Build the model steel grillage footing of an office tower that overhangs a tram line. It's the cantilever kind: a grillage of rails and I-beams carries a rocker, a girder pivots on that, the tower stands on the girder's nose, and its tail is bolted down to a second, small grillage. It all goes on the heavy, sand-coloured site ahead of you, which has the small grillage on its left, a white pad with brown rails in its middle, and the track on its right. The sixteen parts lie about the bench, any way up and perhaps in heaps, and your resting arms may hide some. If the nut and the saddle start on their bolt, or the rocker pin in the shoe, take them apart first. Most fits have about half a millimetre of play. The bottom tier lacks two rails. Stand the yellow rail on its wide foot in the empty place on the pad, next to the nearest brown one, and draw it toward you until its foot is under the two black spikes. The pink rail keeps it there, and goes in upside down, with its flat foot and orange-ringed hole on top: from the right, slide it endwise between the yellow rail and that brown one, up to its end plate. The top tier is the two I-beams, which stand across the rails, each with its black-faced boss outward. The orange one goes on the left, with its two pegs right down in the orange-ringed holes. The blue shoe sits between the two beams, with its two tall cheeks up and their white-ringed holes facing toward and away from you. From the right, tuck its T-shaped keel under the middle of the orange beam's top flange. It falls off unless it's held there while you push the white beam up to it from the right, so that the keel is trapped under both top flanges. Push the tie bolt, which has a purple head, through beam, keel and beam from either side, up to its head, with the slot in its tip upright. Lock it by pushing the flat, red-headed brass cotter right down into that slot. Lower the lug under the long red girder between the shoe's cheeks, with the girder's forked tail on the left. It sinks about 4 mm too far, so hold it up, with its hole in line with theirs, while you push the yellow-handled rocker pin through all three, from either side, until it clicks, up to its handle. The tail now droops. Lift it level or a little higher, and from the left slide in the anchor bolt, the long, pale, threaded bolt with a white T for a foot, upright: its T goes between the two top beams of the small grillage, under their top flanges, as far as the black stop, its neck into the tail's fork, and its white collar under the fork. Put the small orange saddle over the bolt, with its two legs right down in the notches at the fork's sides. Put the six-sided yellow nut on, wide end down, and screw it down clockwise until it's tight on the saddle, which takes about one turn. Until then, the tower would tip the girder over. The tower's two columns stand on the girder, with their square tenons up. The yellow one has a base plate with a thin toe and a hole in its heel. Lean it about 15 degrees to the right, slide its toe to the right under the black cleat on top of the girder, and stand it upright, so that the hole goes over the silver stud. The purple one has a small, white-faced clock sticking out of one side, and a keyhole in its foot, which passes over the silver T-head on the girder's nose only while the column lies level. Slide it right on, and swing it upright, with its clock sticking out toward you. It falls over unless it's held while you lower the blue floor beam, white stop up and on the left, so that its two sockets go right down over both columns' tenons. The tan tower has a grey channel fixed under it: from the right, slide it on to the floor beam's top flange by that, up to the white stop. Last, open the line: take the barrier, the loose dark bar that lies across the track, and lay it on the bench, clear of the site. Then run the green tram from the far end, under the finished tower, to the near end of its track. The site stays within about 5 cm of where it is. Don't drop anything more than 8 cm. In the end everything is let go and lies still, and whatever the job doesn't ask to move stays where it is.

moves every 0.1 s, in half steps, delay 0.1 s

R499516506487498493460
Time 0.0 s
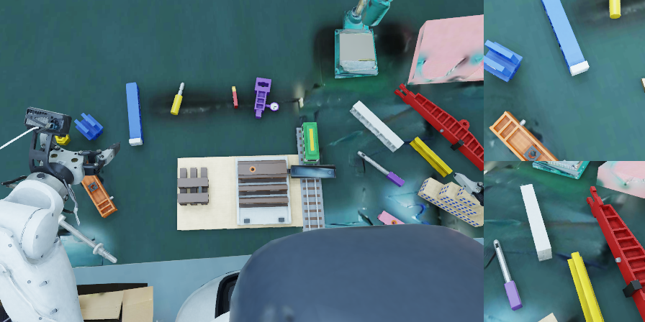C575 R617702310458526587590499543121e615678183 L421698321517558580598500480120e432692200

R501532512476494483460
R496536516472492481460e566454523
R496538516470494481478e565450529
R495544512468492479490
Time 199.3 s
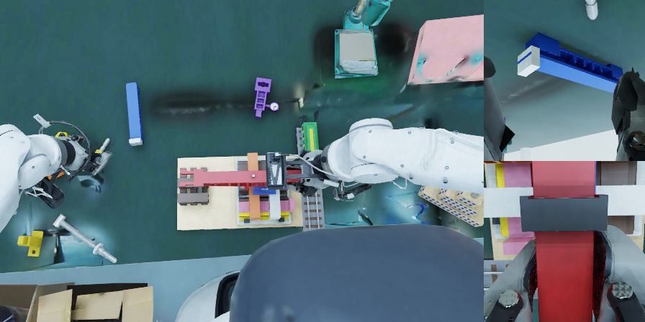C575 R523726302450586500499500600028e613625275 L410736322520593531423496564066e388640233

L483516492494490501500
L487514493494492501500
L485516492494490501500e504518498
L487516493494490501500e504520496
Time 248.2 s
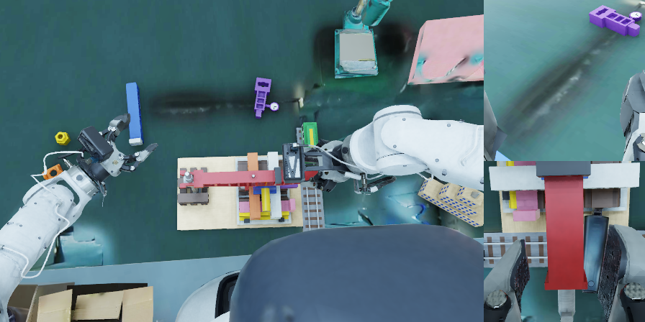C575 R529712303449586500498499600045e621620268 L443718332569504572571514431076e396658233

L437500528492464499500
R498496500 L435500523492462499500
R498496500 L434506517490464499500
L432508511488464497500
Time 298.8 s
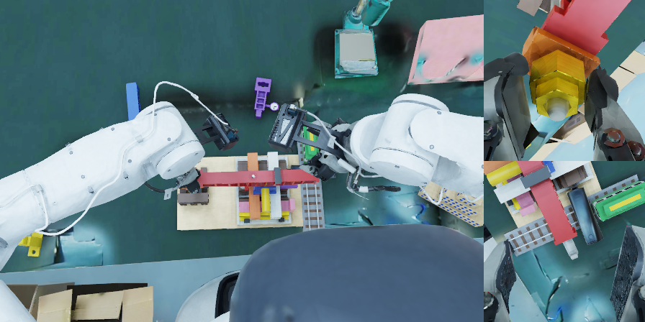C575 R528682305463591521538494593063e625623265 L470713301499600500556501417031e405631259

L500500500500500500470
L500500500500540500490
L500500500500580500490
L500502500500588500490e503474506
L502502500500590500490e503474506
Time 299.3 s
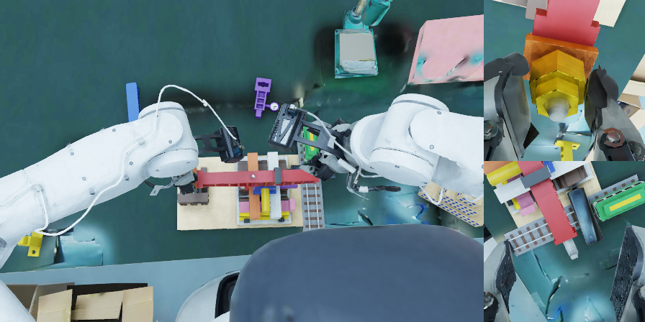C575 R528682305463591521538494593063e625623265 L470713301499600500520500402031e405630260

L498500498500552500490
L500500496500510500490
hold
hold
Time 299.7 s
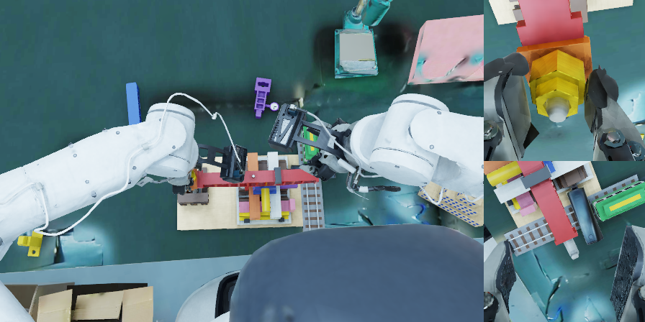C575 R528682305463591521538494593063e625623265 L470713301499600501490501401031e406627260

hold
L500500500500540500490
L500500500500580500490
L500500498500550500518
L502500496498510500518
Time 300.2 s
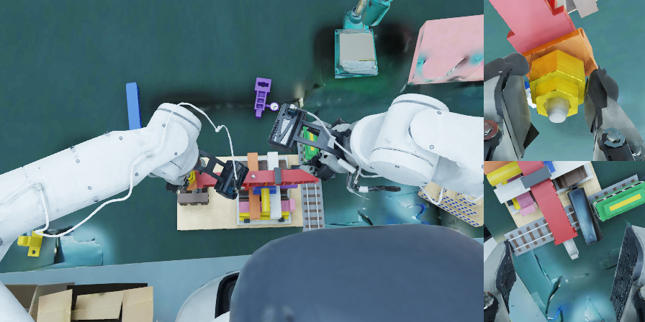C575 R528682305463591521538494593063e625623265 L469713301499600501458501409032e406627260

L502500498498500500515
hold
hold
hold
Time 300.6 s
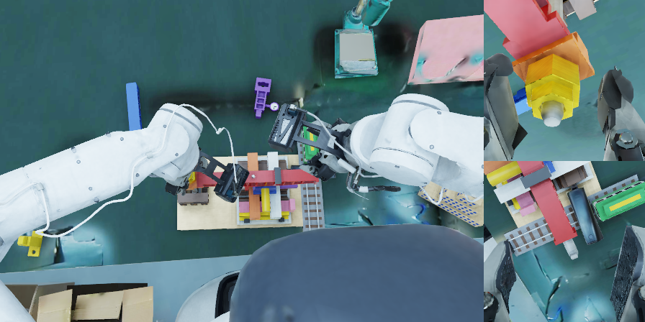C575 R528682305463591521538494593063e625623265 L470713300499600501456500410048e406627260

hold
L500500502500460500500
L500500502502420500500
L496500502502410500500
L498500498500410500500
L498500498500410500500
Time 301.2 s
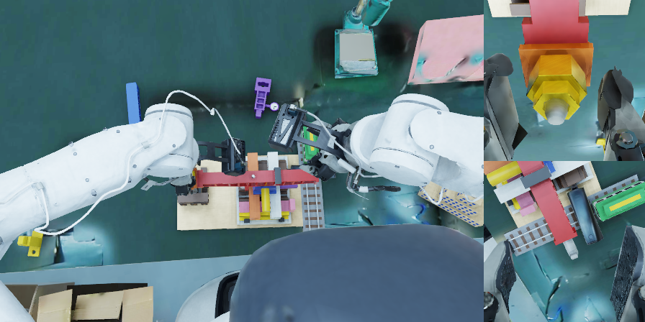C575 R528682305463591521538494593063e625623265 L470713301499600501512501401048e406627260

L502500500500412500500
L500500500500450498500e500496500
L500500500500490498500e500490502
L498500500500500500460
